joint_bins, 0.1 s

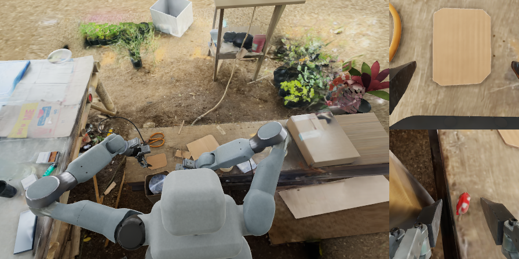R joints 33 62 -101 116 83 -18 8, 323 87 11, 8 57 -81, 99 -14 0, 45. L joints 131 21 -77 -103 -46 23 47, 427 238 65, 8 -41 -91, -98 -19 0, 101. Camera -88 -4 1252, 50 -3 -86, -8 -100 -2

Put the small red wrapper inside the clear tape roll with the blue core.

128 128 128 128 128 129 128 105 128 128 128 128 128 128 128 255
